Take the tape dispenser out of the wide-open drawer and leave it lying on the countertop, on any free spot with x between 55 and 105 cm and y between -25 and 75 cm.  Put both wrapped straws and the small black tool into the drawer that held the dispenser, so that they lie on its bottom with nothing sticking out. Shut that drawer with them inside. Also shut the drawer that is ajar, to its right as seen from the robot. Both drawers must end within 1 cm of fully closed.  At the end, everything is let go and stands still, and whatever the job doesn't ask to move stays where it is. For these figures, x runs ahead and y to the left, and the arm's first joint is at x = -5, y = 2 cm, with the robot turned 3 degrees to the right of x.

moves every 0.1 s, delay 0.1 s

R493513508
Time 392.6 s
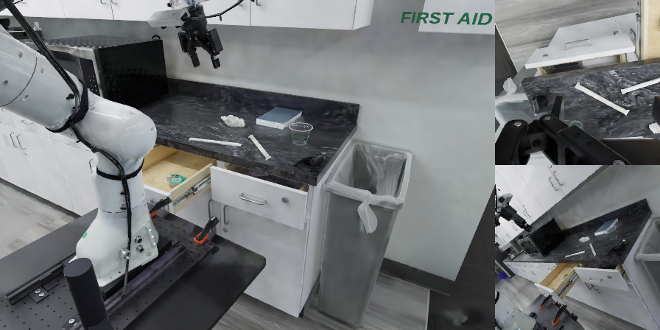C528 R475549490522597513426507567083e400494377

R486526515
R476546527499498500500
R468561537499496501500
R464570541498493502500
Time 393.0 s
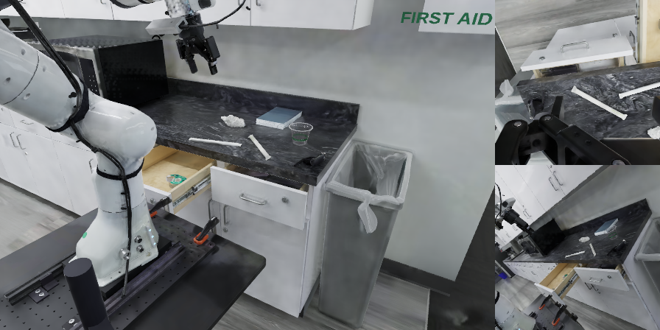C528 R471556494522597512425509566083e401493379

R463574543497491503500
R464574543497489504500
R464574543496487505500
R465574543495486506500
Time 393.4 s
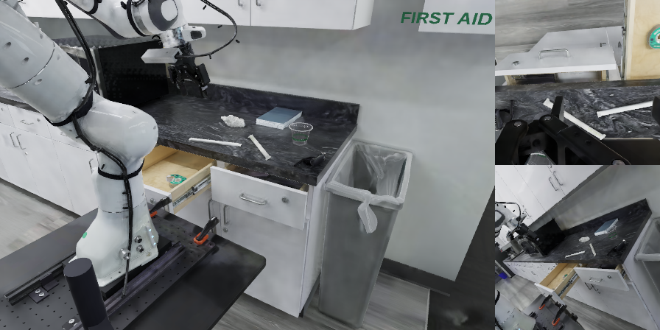C528 R460578505520598510419510558083e407487388

R464575543495485506500
R465576543495484507500
R465577543495483507500
R468577544494482506500
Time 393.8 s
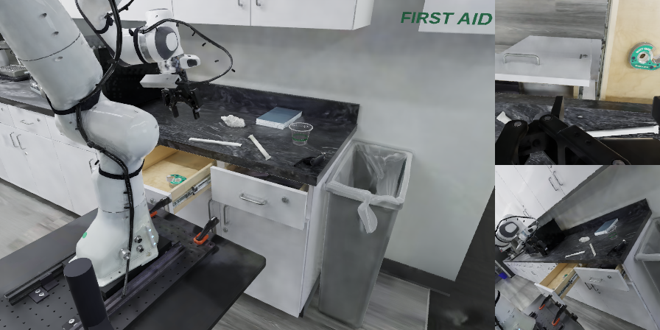C528 R450600515513599507411509545083e417482406

R469577545495481506500
R470579546495482506500
R470581546496483507500
R471583544496484507500
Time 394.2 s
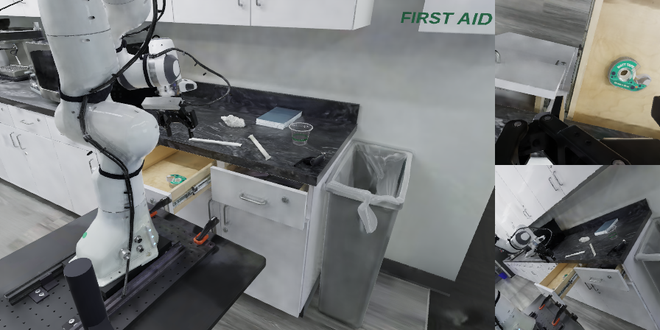C528 R441621524508600504404506528083e428484430

R471584543497486506500
R475582539498489505500
R480579535498492504500
R486570528499495502500
